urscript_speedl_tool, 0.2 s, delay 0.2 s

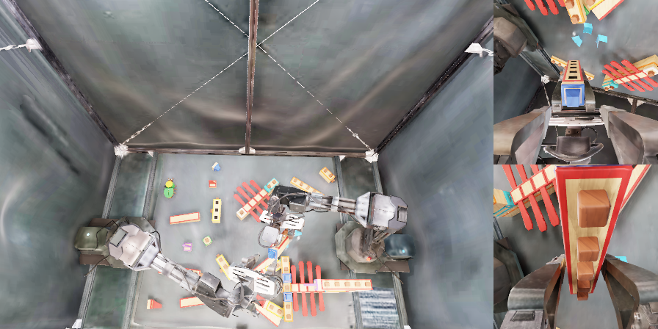R 162 1069 216, 20 86 -47, -86 39 33, 31. L 84 974 127, 49 65 58, -87 37 32, 54. Camera 1235, 2 90 43, 100 -2 0

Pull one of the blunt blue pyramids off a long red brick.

speedl(in_tool([0.000, 0.000, 0.000, 0.00, 0.00, 0.00]), a=5) # right
rq_move(255) # right
speedl(in_tool([0.000, 0.000, 0.000, 0.00, 0.00, 0.00]), a=5) # left
rq_move(49) # left
